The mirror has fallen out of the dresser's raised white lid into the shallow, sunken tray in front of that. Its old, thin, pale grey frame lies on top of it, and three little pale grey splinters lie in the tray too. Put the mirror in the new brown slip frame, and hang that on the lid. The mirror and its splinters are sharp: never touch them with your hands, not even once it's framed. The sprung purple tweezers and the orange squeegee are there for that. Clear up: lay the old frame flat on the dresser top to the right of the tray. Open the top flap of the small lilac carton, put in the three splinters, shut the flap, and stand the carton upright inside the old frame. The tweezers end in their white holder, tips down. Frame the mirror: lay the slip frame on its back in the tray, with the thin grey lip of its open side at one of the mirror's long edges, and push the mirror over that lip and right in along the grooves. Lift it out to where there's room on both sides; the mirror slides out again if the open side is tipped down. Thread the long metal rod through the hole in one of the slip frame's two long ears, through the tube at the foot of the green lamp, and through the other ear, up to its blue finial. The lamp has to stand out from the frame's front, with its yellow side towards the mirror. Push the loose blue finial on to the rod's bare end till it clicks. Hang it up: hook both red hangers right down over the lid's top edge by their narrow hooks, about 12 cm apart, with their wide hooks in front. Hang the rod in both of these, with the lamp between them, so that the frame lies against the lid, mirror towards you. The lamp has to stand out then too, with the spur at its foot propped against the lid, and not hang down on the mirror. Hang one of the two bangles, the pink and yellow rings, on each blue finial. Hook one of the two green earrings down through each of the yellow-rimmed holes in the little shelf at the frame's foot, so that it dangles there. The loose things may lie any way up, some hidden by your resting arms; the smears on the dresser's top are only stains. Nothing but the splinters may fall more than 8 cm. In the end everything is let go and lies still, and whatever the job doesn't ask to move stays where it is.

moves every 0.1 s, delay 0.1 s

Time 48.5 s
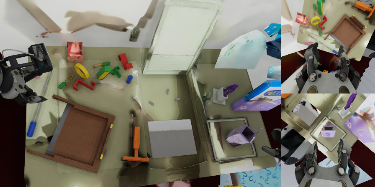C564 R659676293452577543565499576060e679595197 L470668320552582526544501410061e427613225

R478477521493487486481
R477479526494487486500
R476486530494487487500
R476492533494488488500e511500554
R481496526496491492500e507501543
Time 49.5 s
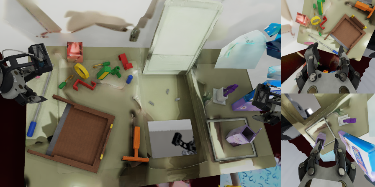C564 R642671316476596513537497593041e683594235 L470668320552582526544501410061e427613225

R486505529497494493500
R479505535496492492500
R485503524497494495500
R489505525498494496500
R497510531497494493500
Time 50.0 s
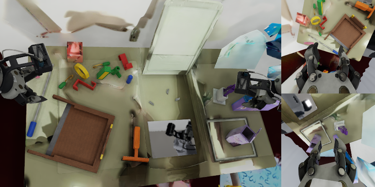C564 R638674328486599505527498596041e677598253 L470668320552582526544501410061e427613225

R495512534496494492500
R494508524497496495500
R500507518499497497500
R507508515499498498500
R508509514499498498500
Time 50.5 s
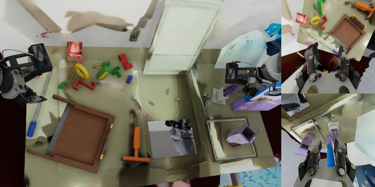C564 R638678339495600501520500598041e670600266 L470668320552582526544501410061e427613225

R506508511
R503506509499499498500
R503505507e493494510
R502504506e494493509
R505502507500499498500
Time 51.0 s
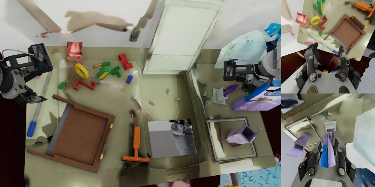C564 R640682343497600499518502598041e666601270 L470668320552582526544501410061e427613225

R504502508
R503503507500499499500
R502502504
R500501502
Re498496503
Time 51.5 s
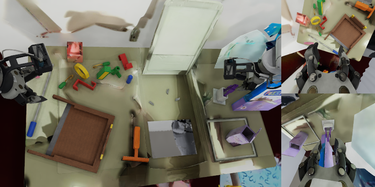C564 R642683345499600499517501598041e665600272 L470668320552582526544501410061e427613225

Re498495503
R500498502
R499498502
hold
hold
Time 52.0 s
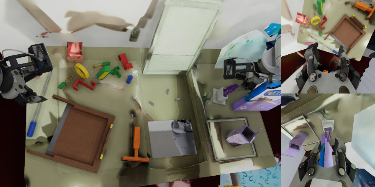C564 R642683345499600499517501599041e664599273 L470668320552582526544501410061e427613225

hold
R499510500
R499518500499499500500
R500519497
R500516498
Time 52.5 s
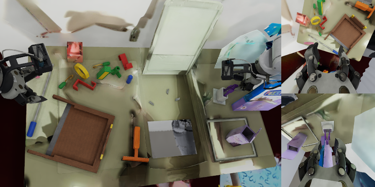C564 R641687346499600498516502599041e663601273 L470668320552582526544501410061e427613225

R500514499
R500512499
R500509499
R500508499e498496503
R500508499e498495503
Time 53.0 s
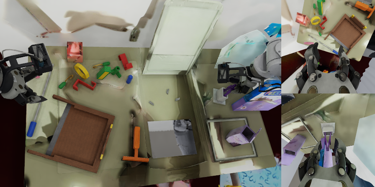C564 R641693345498600498517502599041e662602274 L470668320552582526544501410061e427613225

R502507500
R501507500
R501506500
R501504499500500499477
R501502499500500499477
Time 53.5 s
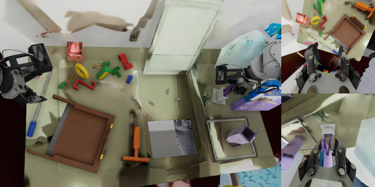C564 R641695346499600499517502599033e661602275 L470668320552582526544501410061e427613225

R500501498500499499485
R501501498
R501501498
R501501499
hold
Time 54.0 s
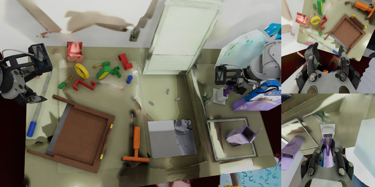C564 R641695346500600499516501599020e661601275 L470668320552582526544501410061e427613225

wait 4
R500484500
R500467500
R494458503
R489459503501498501500
R477478501501495501500
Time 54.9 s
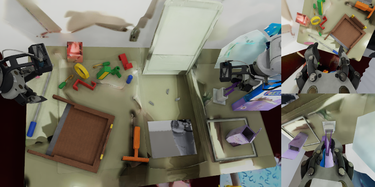C564 R639683344500600497515503599020e663598274 L470668320552582526544501410061e427613225

R468495501501493500500
R461506499500492500500
R473505499500495500500
R474506499500495500500
R469508499500494500500
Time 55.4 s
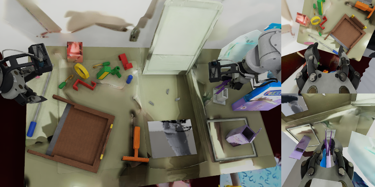C564 R627683344501600498506502600020e660597277 L470668320552582526544501410061e427613225

R460511498500492501500
R473507498500495501500
R474507498500495500500
R469509499500494500500e484499512
R463511498500492500500e481500514
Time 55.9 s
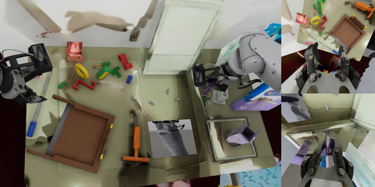C564 R612689342501600497495503600020e654599281 L470668320552582526544501410061e427613225

R476506500501495500500
R481507501501497500500
R484510500500497500500
R484511499500497500500
R488509500500498500500
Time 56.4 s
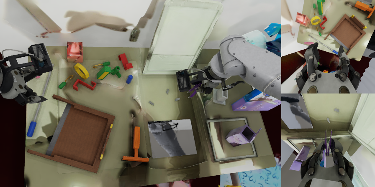C564 R602693341502600498488502599020e648600285 L470668320552582526544501410061e427613225

R490507500
R491505501500498501500
R492504501e492495505
R493504501e492494505
R494502502500499499500
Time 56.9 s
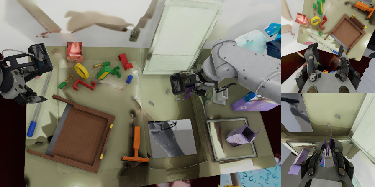C564 R599697340501600497486503599020e645601287 L470668320552582526544501410061e427613225

R493502502
R494501502
R497500501
R499499501
R499499501
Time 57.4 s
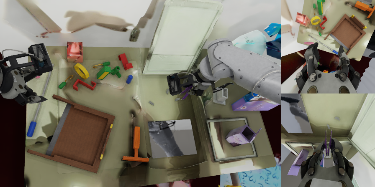C564 R597698341502600497485503599020e643601288 L470668320552582526544501410061e427613225

R499499501
R498499501
R499499501
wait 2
R495504499501497501500
R492507497501496502500
R491509495499496501500
R494506496499497500500
R496505498
R498506499500498500500
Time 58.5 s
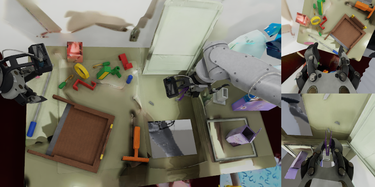C564 R594701340500600498480502598020e642602288 L470668320552582526544501410061e427613225

R498507499e496496503
R500508499e495495503
R501507501
R501504501
R501502500
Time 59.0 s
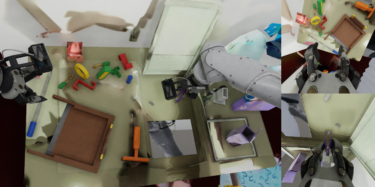C564 R593704340500600498479502598020e640602289 L470668320552582526544501410061e427613225

R501502499
R501502499
R501502499
R501502499
R501502499
hold
R500501499500500500494
R500500499500500500494
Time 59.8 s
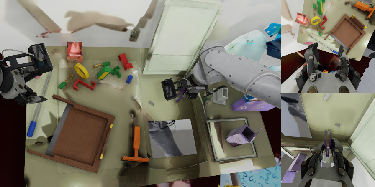C564 R593704340500600498479502598020e640602289 L470668320552582526544501410061e427613225

R500500499500500500495
hold
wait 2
R501500500500500500504
hold
hold
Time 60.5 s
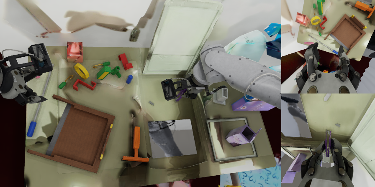C564 R593704340500600498479502598017e640602289 L470668320552582526544501410061e427613225

hold
hold
hold
R500500500500500500490
hold
hold
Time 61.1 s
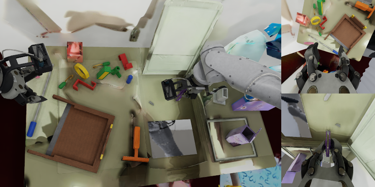C564 R593704340500600498479502598016e641601288 L470668320552582526544501410061e427613225

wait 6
R502486499500501500490
R503472498500502500490
R514465494501510501490
R525468488502517502490
R532474483501518502490
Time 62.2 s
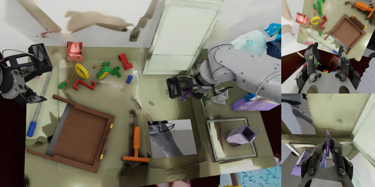C564 R599694335499600497491502600016e648597285 L470668320552582526544501410061e427613225

R530477483501517501490
R521483489501512501490
R521484489501512501490
R525482486501515501490
R521484488501512501490
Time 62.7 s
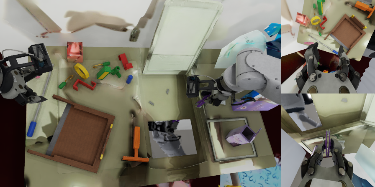C564 R612687327498600498517502599016e662592275 L470668320552582526544501410061e427613225

R521483488501513501490
R523481486501515501490
R521484489501512501490
R521484489501513502490
R524481486501515501490
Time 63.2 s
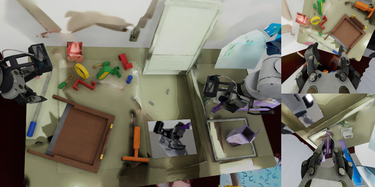C564 R622680321497600499538502592016e672591263 L470668320552582526544501410061e427613225

R521483489501513501490
R520483489501513502490
R523481486501515501490
R520484489502513501490
R519486489502511501490
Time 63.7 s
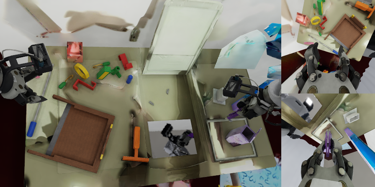C564 R634673314496600500559502581016e679591250 L470668320552582526544501410061e427613225

R520488488501510501490
R519489489501509501490
R513491492501507501490
R510495493501504501490
R508498494
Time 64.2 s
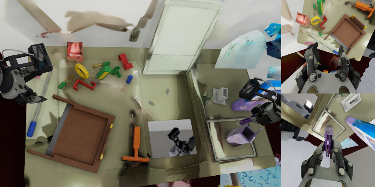C564 R642670308495600501569502573016e683593240 L470668320552582526544501410061e427613225

R508499494
R506499496
R506499497501501500490
R505499497
R505499496
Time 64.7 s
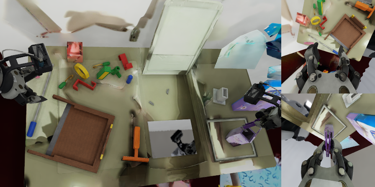C564 R645670305495600501569502572016e684594235 L470668320552582526544501410061e427613225

R505499497
R503499499
R501498501
R500498501
R500498502
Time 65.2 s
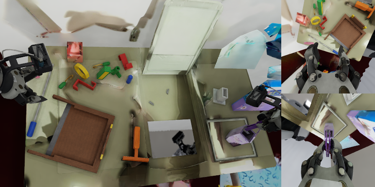C564 R646671304495600502569502572016e684595233 L470668320552582526544501410061e427613225

R500498502
R500498502
R500498502
R500499501
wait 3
R501502501
R501504501501501501490
R502506501
R503507499
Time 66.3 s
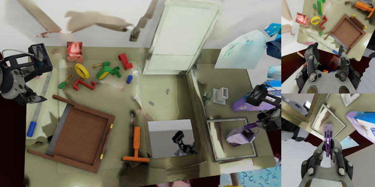C564 R646671305494600503570501572016e684595232 L470668320552582526544501410061e427613225

R502505498500500501514
R501503498
R501502499
R500501499499500500490
R500501499499500500489
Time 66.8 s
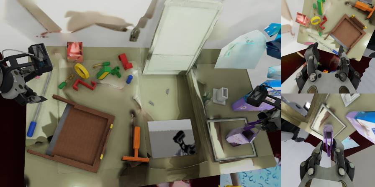C564 R647672305494600504570502572026e684595232 L470668320552582526544501410061e427613225

R499501499499500500492
hold
hold
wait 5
R492493507
R484486515500501500500
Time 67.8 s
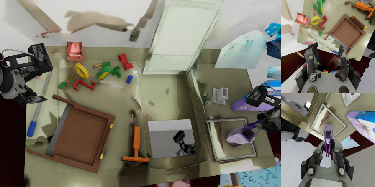C564 R646672304494600502570503571020e683594235 L470668320552582526544501410061e427613225

R476493523502505500500
R472504525503510500500
R472510520501510500500
R472512519501509500500
R471513520501510500500
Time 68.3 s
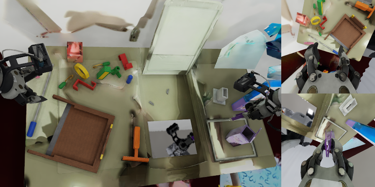C564 R633673315494600505581502558020e680592248 L470668320552582526544501410061e427613225

R472514518501510500500
R472514519501510500500
R471515519501511500500
R472514519501510500500
R471513519501510500500
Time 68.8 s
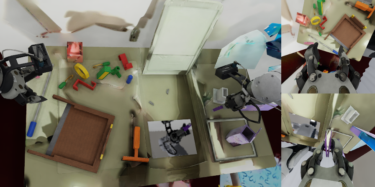C564 R620681324495600508592502540020e672592263 L470668320552582526544501410061e427613225

R470513521502511500500
R470513520502510500500
R471514519501510500500
R470514520501511501500e476518522
R470513520502511501500e476519520
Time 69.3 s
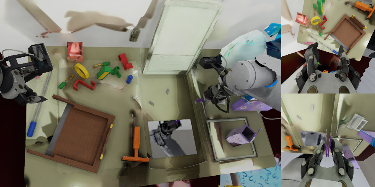C564 R606687333497599510598501520020e661596276 L470668320552582526544501410061e427613225

R469514519501511501500
R470514518501510501500
R471512518502509501500
R481508511501506500500
R484506510501505500500
